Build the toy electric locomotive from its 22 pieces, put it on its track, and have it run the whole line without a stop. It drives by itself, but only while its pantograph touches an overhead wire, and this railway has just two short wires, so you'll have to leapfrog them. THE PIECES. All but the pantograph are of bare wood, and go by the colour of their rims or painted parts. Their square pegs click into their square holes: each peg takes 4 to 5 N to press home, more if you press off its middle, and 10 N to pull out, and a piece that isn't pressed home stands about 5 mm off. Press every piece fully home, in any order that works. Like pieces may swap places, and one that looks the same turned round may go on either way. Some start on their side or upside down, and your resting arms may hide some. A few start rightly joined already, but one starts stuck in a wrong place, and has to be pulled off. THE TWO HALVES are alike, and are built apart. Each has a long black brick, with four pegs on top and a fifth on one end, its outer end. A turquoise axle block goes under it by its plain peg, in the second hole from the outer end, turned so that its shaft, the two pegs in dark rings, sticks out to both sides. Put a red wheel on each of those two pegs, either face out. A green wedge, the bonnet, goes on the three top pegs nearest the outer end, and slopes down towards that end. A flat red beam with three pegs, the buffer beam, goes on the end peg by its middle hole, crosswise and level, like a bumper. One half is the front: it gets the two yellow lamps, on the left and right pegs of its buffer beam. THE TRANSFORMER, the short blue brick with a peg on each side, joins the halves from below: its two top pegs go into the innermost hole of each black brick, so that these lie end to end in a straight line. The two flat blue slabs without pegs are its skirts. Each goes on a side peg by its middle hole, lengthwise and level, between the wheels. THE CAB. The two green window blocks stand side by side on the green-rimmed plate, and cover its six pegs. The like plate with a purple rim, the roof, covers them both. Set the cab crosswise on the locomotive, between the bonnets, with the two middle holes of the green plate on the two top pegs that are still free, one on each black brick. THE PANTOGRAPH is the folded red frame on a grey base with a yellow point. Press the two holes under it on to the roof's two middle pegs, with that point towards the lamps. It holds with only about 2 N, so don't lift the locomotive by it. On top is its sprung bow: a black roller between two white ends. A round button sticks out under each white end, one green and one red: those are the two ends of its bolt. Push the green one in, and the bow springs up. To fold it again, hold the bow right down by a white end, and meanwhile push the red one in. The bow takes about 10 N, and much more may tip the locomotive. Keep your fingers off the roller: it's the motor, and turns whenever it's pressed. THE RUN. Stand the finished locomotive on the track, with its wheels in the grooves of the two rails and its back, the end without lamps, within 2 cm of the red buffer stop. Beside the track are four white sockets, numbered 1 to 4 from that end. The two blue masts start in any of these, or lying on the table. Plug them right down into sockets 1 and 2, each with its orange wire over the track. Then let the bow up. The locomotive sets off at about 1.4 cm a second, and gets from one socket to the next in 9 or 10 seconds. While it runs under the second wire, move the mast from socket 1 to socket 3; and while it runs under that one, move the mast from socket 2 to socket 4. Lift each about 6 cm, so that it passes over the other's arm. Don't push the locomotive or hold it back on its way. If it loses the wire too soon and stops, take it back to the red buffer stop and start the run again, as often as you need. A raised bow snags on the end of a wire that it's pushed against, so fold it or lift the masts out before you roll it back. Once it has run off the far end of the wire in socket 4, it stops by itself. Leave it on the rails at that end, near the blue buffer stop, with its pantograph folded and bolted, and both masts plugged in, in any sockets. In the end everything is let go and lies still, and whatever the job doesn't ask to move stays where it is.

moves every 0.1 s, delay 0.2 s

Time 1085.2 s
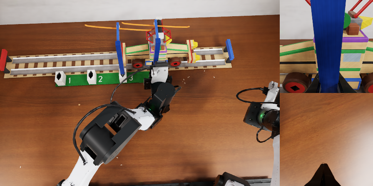C569 R594681303515592537592500461000 L515697362493513599600501507016

L498521495495503503490
L498521495495503503490
L498521495495503503490
L498517496496503502490
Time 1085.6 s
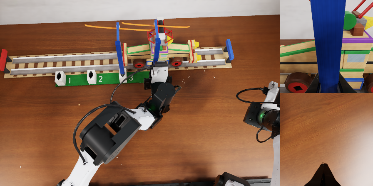C569 R594681303515592537592500461000 L515697362493513599600501507016

L499513497498502501490
L499513497498502501490
L499513497498502501490
L500513498497502502490
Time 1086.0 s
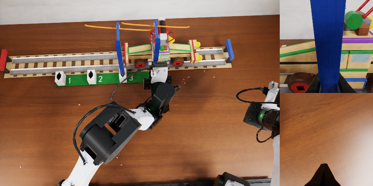C569 R594681303515592537592500461000 L515697362493512599600500507016

L500513498497502502490
L500513498497502502490
L500512498497502502490
L500512498497502502490
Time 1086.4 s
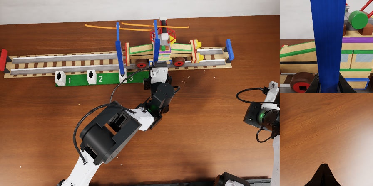C569 R594681303515592537592500461000 L515698362494512599600500506016

L500513498497502502490
L500512498497502502490
L500512498497502502490
L500512498497502502490
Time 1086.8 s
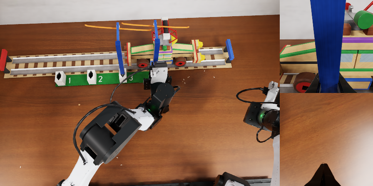C569 R594681303515592537592500461000 L515698362494512599600500506016

L500512498497502502490
L500512498497502502490
L500512498497502502490
L500512498497502502490
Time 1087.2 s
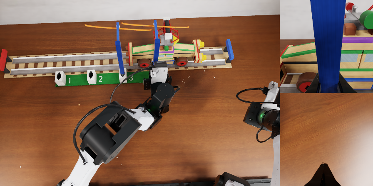C569 R594681303515592537592500461000 L515698362494512599600500506016

L500512498497502502490
L500511498498502502490
L500511498497502502490
L500511498497501502490
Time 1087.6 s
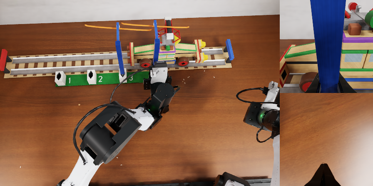C569 R594681303515592537592500461000 L515698362494512599600500506016

L500511498497501502490
L500511498497501502490
L500511498497501502490
L500511498497501502490
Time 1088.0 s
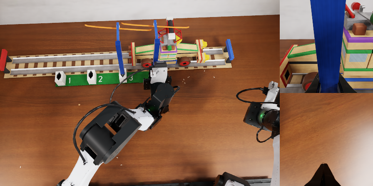C569 R594681303515592537592500461000 L515698362494512599600499506016

L500511498497501502490
L500511498497501502490
L500511498497501502490
L500511498497501502490
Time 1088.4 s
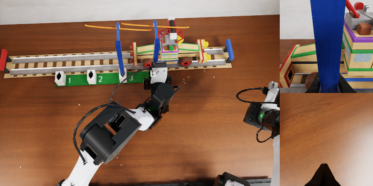C569 R594681303515592537592500461000 L515698362494512599600499506016

L500511498497501502490
L500511498498501502490
L500511498498501502490
L500511498497501502490
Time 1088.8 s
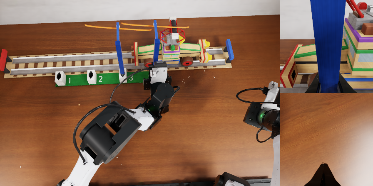C569 R594681303515592537592500461000 L515698362494512599600499506016

L500511498497501502490
L500511498498501502490
L500511498498501502490
L500511498497501502490
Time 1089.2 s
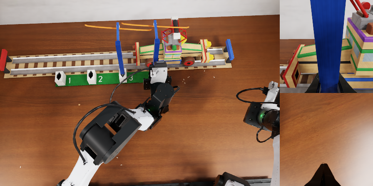C569 R594681303515592537592500461000 L515698362494512599600499506016

L500511498497501502490
L500511498498501502490
L500510498498501502490
L500510498498501502490
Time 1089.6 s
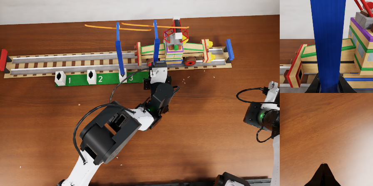C569 R594681303515592537592500461000 L515698362494512599600499506016

L500510498498501502490
L500510498498501502490
L500510498498501502490
L500510497498501502490
